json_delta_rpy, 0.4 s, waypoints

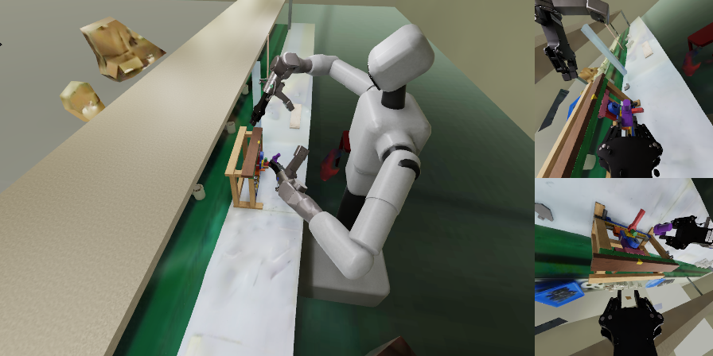R 507 -130 307, 42 46 -78, -44 86 27, 29. L 390 -18 176, 34 -89 -31, -80 -10 -60, 24. Camera 303 798 906, 10 -70 -71, -99 -15 0

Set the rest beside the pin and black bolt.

{"right": {"position": {"x": 47.0, "y": -32.2, "z": 15.2}, "rotation": {"roll": 7.7, "pitch": -0.3, "yaw": -8.3}, "grip": 0.42}, "left": {"position": {"x": 8.1, "y": -16.2, "z": -8.2}, "rotation": {"roll": 3.4, "pitch": -24.9, "yaw": 0.6}, "grip": 0.00}}
